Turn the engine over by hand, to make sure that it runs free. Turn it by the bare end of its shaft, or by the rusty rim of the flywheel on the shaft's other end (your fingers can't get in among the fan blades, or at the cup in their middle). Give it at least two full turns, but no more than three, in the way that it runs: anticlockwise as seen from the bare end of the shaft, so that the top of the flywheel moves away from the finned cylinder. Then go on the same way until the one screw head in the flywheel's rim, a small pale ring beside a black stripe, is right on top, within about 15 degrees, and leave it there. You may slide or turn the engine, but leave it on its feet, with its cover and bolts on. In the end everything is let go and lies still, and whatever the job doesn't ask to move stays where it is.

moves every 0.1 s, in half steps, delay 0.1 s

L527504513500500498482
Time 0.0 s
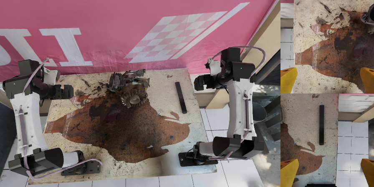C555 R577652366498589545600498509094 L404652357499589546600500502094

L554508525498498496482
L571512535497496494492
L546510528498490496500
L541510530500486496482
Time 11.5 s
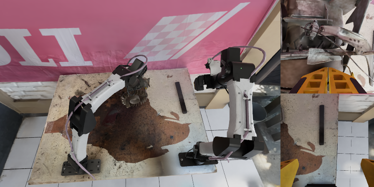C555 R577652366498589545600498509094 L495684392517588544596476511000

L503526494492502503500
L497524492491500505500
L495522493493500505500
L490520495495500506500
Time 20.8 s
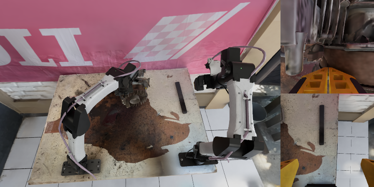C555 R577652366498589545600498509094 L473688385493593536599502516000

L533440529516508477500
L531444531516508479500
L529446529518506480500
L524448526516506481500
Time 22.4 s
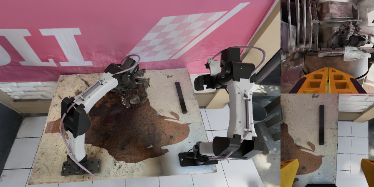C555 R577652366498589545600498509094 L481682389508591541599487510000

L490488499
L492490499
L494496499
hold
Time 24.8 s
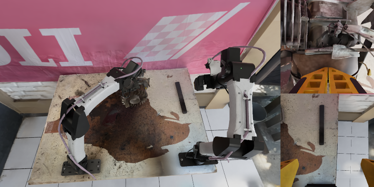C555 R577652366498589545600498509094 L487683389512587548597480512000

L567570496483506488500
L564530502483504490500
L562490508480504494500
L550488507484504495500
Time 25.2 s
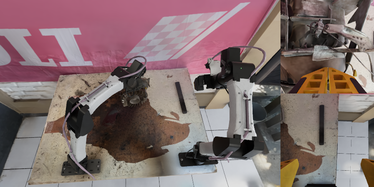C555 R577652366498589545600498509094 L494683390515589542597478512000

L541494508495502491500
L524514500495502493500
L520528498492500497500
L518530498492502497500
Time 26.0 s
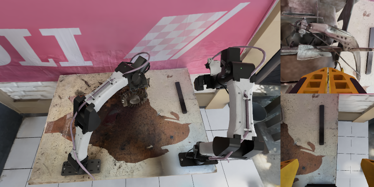C555 R577652366498589545600498509094 L499682391518590540596476511000

L504498502
L500496502
L500496502
hold
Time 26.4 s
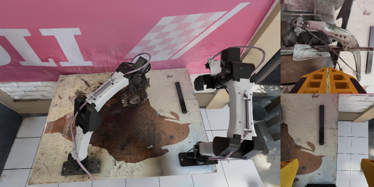C555 R577652366498589545600498509094 L499682391519590540596475511000

L500496502
hold
hold
hold
hold
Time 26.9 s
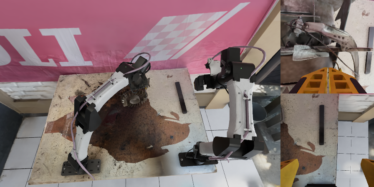C555 R577652366498589545600498509094 L499682391519589540596475511000

hold
L472486495500498504500
L447472491499498508500
L425458489499500510500
L432450492503500508500
L420458492507500507500
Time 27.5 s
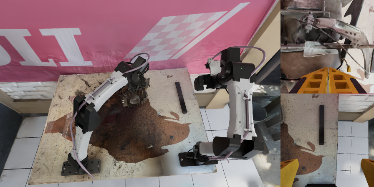C555 R577652366498589545600498509094 L493681390515592537597480512000

L413478486507502509500
L399496482503502512500
L417498486503502512500
L449516491503502510500
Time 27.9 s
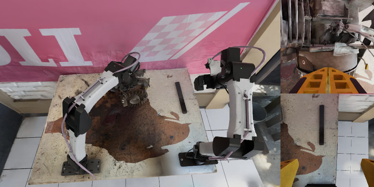C555 R577652366498589545600498509094 L481681388512592537598483512000

L473536491505502509500
L502546482503500506500
L525544472
L529540471
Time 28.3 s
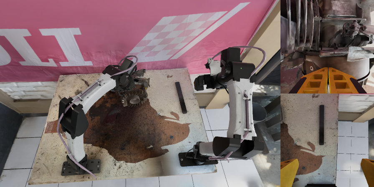C555 R577652366498589545600498509094 L481684389509590542598484512000

L545552470494502499500
L557568467488504495500
L553572469484504495500
L545574472480504496500
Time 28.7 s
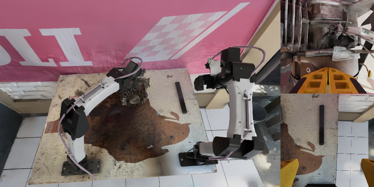C555 R577652366498589545600498509094 L487683390512586549597480512000

L535578473478506498500
L532580475476506498500
L530584477476506496500
L526586478476506496500
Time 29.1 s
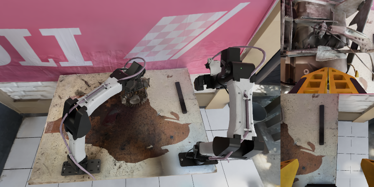C555 R577652366498589545600498509094 L492683391517585550596475511000

L520560484476506500500
L513532487475504506500
L511494493479502508500
L514462497485502505500
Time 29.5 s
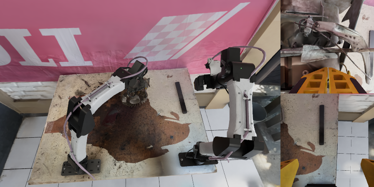C555 R577652366498589545600498509094 L496684390518589542596475511000

L486452499496502504500
L458450500502500504500
L426458493501500508500
L438456496504502504500
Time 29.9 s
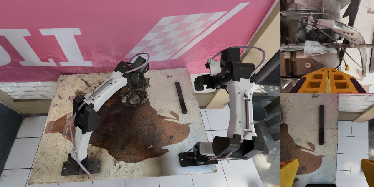C555 R577652366498589545600498509094 L494682389514592537597480512000

L426464493506502505500
L416488480503502508500
L406508479501502512500
L431526483501502510500
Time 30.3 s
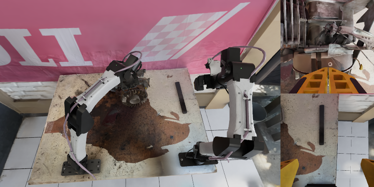C555 R577652366498589545600498509094 L483680388512592538598482512000

L459540488501502508500
L502546480501502506500
L527544472
L529540471
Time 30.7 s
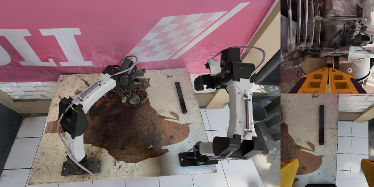C555 R577652366498589545600498509094 L481684389510590542598484512000

L541554470494502501500
L553568467488502497500
L551570471486504495500
L543574474482504494500
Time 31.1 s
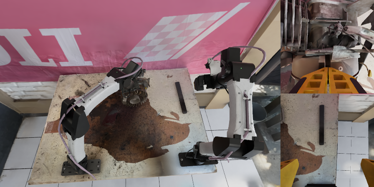C555 R577652366498589545600498509094 L487683389511587548597481512000

L534578477478504496500
L530580479476504498500
L524582480476504498500
L522584482478504498500
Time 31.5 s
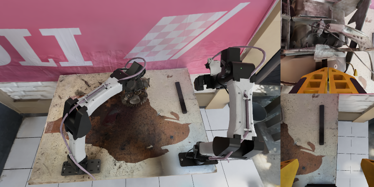C555 R577652366498589545600498509094 L494683390518585550596473511000

L515558487478504502500
L509532491479504506500
L511494495481502508500
L512462497485502507500
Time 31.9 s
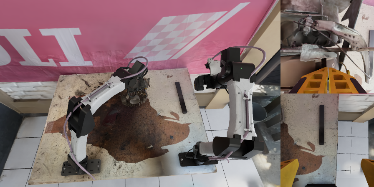C555 R577652366498589545600498509094 L497684390518589542596475511000

L512462503
L512472505
L504492498
L501504494
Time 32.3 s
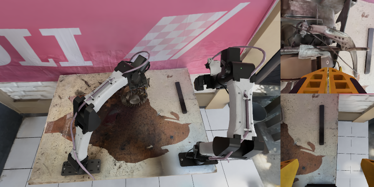C555 R577652366498589545600498509094 L498679391518589541596475511000

L501504494
L500504496
L500504496
hold
hold
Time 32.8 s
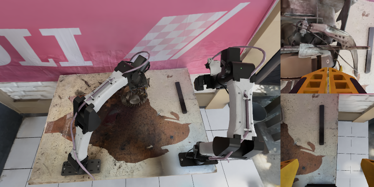C555 R577652366498589545600498509094 L498680390518590540596475511000

hold
L472492497500500504500
L442480495499500508500
L418470492499500510500
L426464495503500508500
L420468494507500507500
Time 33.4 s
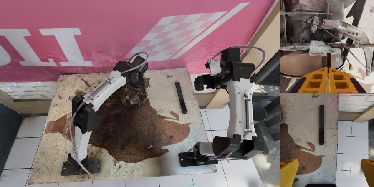C555 R577652366498589545600498509094 L493681389514592537597480512000

L415486486505502509500
L403502485505502511500
L424496493505502509500
L454508494505502507500
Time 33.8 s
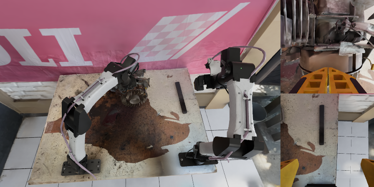C555 R577652366498589545600498509094 L480682387510593536598484513000

L480524496508502505500
L507536487506502505500
L528534479504500504500
L536534477
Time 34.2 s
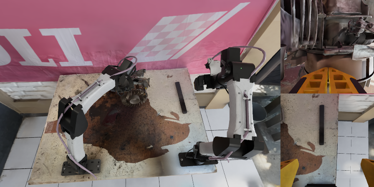C555 R577652366498589545600498509094 L479685388508591541598486512000

L557550475498502496500
L575570475493504491500
L559576471486504495500
L545582474480504496500
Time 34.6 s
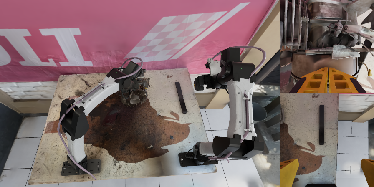C555 R577652366498589545600498509094 L489683389513586550597479511000

L532586477478504496500
L530588483476504496500
L530594483476506496500
L523566488476506500500
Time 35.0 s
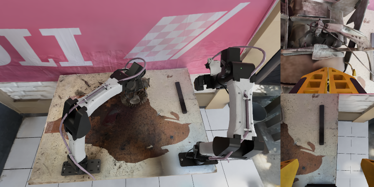C555 R577652366498589545600498509094 L495683390520584551595471510000

L515536493475504506500
L510496497479502508500
L510460501485500507500
L480452502493500505500
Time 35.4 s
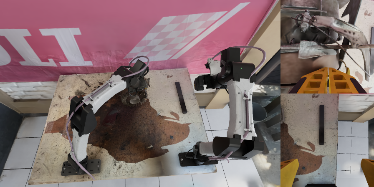C555 R577652366498589545600498509094 L497684388516591538597478512000

L453446508504500502500
L426452501505500507500
L432450502506500505500
L420462494507502507500
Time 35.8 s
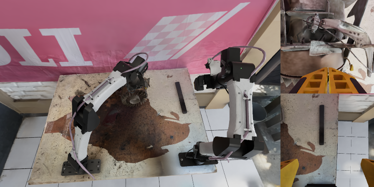C555 R577652366498589545600498509094 L491680389514592537597480513000

L415484488507502509500
L403502485505502511500
L425496491505502509500
L454510494505502507500
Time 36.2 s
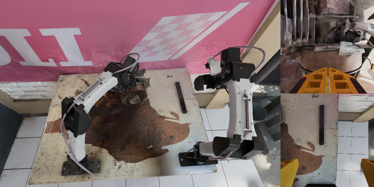C555 R577652366498589545600498509094 L480682387510593536598484513000

L480526496507502507500
L507536487506502505500
L528534481506500505500
L536534477
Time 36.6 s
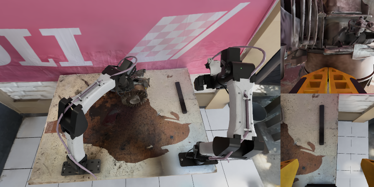C555 R577652366498589545600498509094 L479685388508591541598485512000

L554552477496502498500
L573570475491504491500
L559574473487504493500
L546582476482504494500
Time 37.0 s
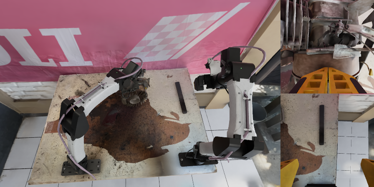C555 R577652366498589545600498509094 L488683389513586550597479511000

L536586479478504496500
L530590481476504496500
L526594484476506496500
L521566490476504500500
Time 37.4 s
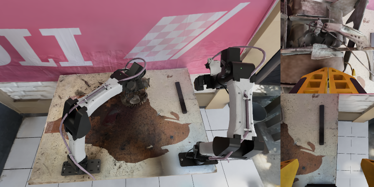C555 R577652366498589545600498509094 L495683390521584550595471510000

L515536493475504506500
L508496497479502510500
L508460501487502509500
L480450502495500506500
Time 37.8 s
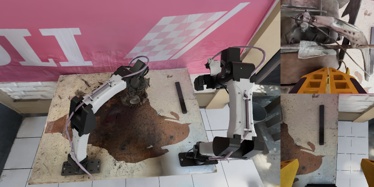C555 R577652366498589545600498509094 L497684389518590540596476511000

L453446508504500504500
L426452501503500506500
L433450504508500505500
L424458499510500505500
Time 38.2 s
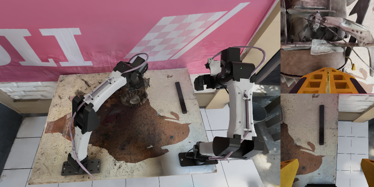C555 R577652366498589545600498509094 L492682389513592536597481512000

L415482486507502509500
L403502485505502511500
L424498493505502509500
L454510496505502507500
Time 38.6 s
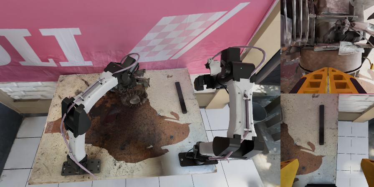C555 R577652366498589545600498509094 L481682387511592537598484513000

L480524496508504505500
L505536486506502505500
L528534479504500504500
L536534477
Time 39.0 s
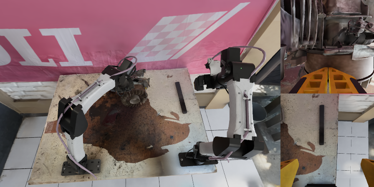C555 R577652366498589545600498509094 L479685388509591540598485512000

L556550477496502498500
L573570475493504491500
L561574474489504493500
L546582476482504496500
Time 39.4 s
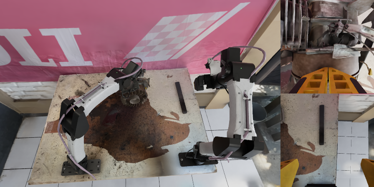C555 R577652366498589545600498509094 L487683389512586549597480511000

L532586479478504498500
L526590482476504496500
L525594486476504496500
L521566490476504500500
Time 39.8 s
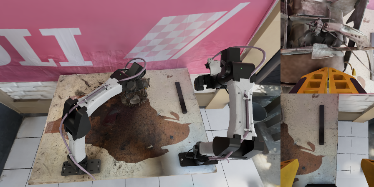C555 R577652366498589545600498509094 L495683390521584550595471510000

L513536493475502506500
L508496499479502510500
L508460503487502507500
L480450504495500506500
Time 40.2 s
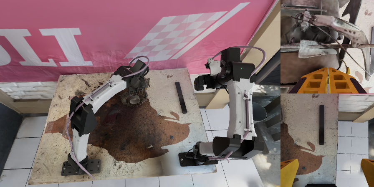C555 R577652366498589545600498509094 L497684389518590540596476511000

L451444507504500504500
L425450503503500506500
L433452504506500505500
L424460497510502505500
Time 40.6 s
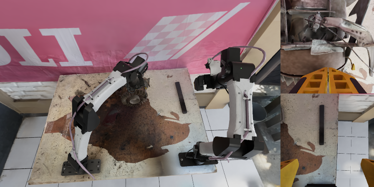C555 R577652366498589545600498509094 L491681389513592536597481513000

L417480486507502507500
L405500485505502511500
L424498493505502509500
L454512496505502507500
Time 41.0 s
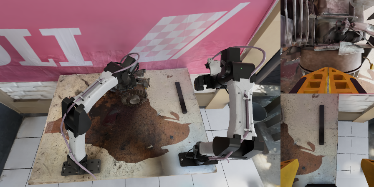C555 R577652366498589545600498509094 L481681387511592537598484513000

L478526496507504507500
L507534487506502505500
L528532479506500505500
L536534477
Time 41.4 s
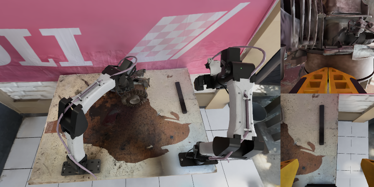C555 R577652366498589545600498509094 L479685388509591540598485512000

L556550477498502496500
L573570475493504491500
L559576471487504493500
L543582474480504496500
